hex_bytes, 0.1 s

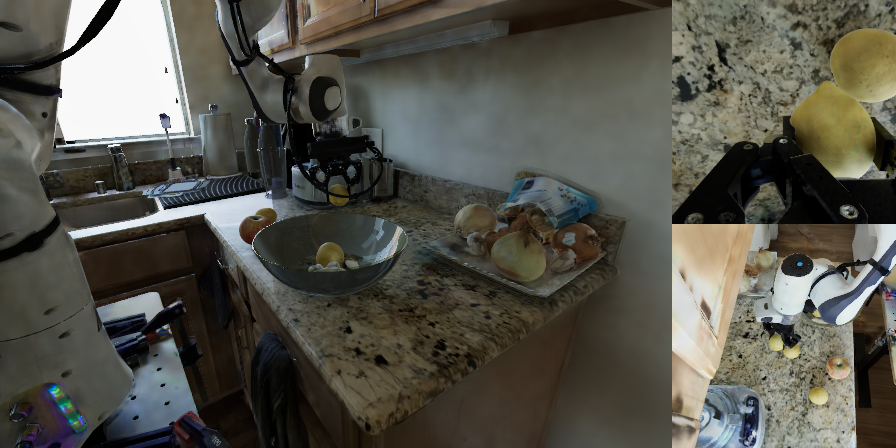R -1 250 856, 8 99 15, -100 8 -4, 54. Camera 348, -1 36 93, 100 3 0

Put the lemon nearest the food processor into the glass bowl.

93582E74080881286CD82
